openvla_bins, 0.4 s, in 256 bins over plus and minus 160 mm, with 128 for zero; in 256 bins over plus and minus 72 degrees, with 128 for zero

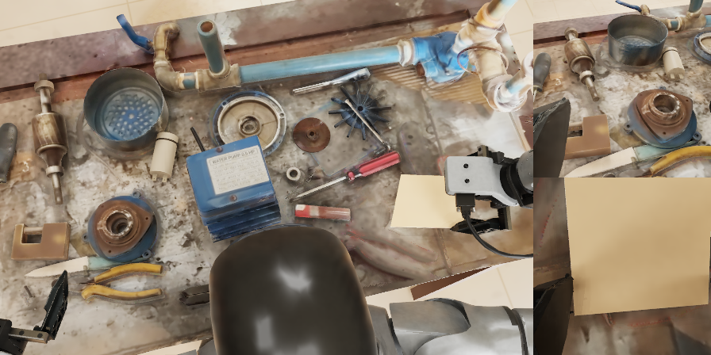R 274 33 762, -40 27 87, 4 -95 31, 78. L -278 113 608, 14 -80 58, 99 11 -8, 80. Camera 768, 0 -34 -94

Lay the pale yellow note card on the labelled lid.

93 82 78 184 106 112 211 145 102 141 131 105 138 255
